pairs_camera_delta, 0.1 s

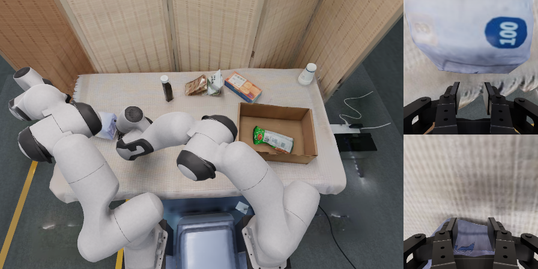R -410 -20 1212, -45 18 87, -10 96 -25, 35. L -684 -84 1232, 8 49 87, -26 85 -46, 28. Camera 1108, 0 -47 -88

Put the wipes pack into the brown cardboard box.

R: position x=-19 y=-2 z=+7 rotation rx=+1.3 ry=-1.8 rz=-0.8 | L: position x=+17 y=+4 z=+3 rotation rx=+0.7 ry=-0.6 rz=-0.2 grip=+1
